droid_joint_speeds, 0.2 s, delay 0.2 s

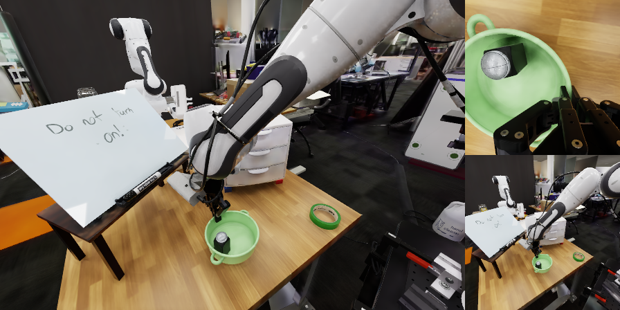R joints 11 41 8 -99 -2 133 111, 601 208 76, -13 3 -99, 99 -8 -13, 8. Camera 272 450 532, 62 -60 -50, -70 -71 -2

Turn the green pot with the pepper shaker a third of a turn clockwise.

[0.02, 0.05, -0.02, 0.01, -0.01, 0.05, 0.07, 1.00]
